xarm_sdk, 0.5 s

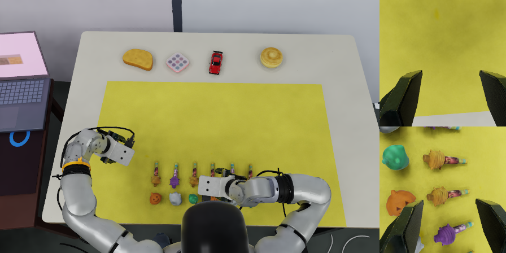R 229 -39 88, 42 37 -83, 91 -13 40, 53. L 330 249 89, 19 -25 -95, -84 45 -29, 54. Camera -10 42 972, 43 -1 -90, -2 -100 0
right.set_servo_cartesian([229.1, -38.5, 88.0, 154.2, -23.1, 92.8])
right.set_gripper_position(566)
left.set_servo_cartesian([329.8, 249.4, 89.0, -163.0, -7.3, -120.4])
left.set_gripper_position(578)

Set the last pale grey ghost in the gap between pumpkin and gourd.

right.set_servo_cartesian([259.4, -106.9, 87.8, 149.5, -14.0, 82.6])
right.set_gripper_position(573)
left.set_servo_cartesian([329.7, 249.6, 89.1, -163.0, -7.2, -120.5])
left.set_gripper_position(588)
